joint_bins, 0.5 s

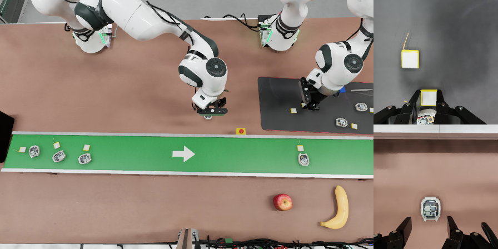R joints 50 55 8 -63 -7 119 58, 433 112 76, 0 0 -100, 1 -100 0, 58. L joints 13 10 -2 -156 4 166 95, 386 606 16, 0 0 -100, -100 -5 0, 26. Camera 859 22 1055, -33 -1 -94, 0 100 -2

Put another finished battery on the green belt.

128 128 128 128 128 128 128 167 128 112 127 128 124 112 123 0
